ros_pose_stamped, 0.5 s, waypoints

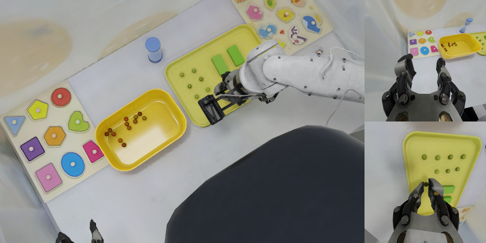R 349 -215 49, 18 26 -95, 98 -2 19, 11. L 245 260 185, 92 -17 -34, -18 -98 0, 54. Camera 191 24 1025, 16 -10 -98, -55 -84 0
right_pose: {position: {x: 0.3485, y: -0.2147, z: 0.0490}, orientation: {x: -0.695, y: -0.700, z: -0.161, w: 0.028}}
right_gripper: {position: 0.0105}
left_pose: {position: {x: 0.2449, y: 0.2598, z: 0.1851}, orientation: {x: 0.815, y: -0.075, z: 0.572, w: 0.053}}
left_gripper: {position: 0.0542}

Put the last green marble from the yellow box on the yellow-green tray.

right_pose: {position: {x: 0.3440, y: -0.2256, z: 0.0224}, orientation: {x: -0.697, y: -0.700, z: -0.155, w: 0.031}}
right_gripper: {position: 0.0210}
left_pose: {position: {x: 0.2451, y: 0.2598, z: 0.1852}, orientation: {x: 0.815, y: -0.075, z: 0.572, w: 0.053}}
left_gripper: {position: 0.0546}
